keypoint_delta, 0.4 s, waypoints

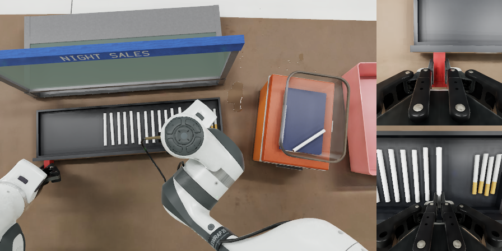R -2 833 97, -1 99 12, 100 0 8, 7. L -383 833 3, -3 94 34, 100 0 8, 18. Camera 877, 2 99 15, 100 -2 0

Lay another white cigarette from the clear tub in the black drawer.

R496510499508499504493499503 L500500500483500498517500501
